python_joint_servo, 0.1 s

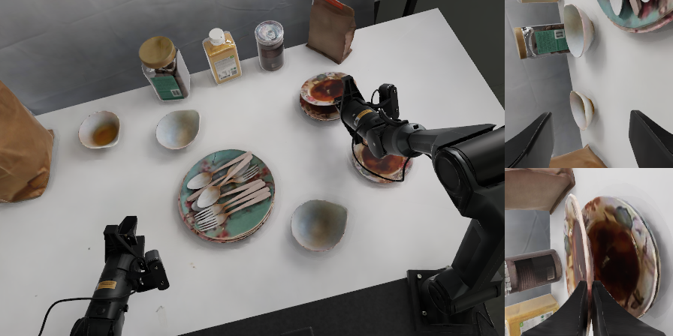R joints 21 110 -46 1 -24 88, 466 -248 80, 84 9 -54, -54 -6 -84, 2. L joints -10 45 -9 15 -6 80, 252 252 151, 88 -17 -45, -43 13 -89, 50. Camera -19 -13 838, 44 1 -90, -23 -97 -12
right.servo_j([0.375, 1.913, -0.811, 0.018, -0.419, 1.528])
right.gripper.move(0.002)
left.servo_j([-0.181, 0.783, -0.164, 0.254, -0.111, 1.391])
left.gripper.move(0.050)

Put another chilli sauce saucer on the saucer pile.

right.servo_j([0.373, 1.932, -0.826, 0.005, -0.408, 1.534])
right.gripper.move(0.000)
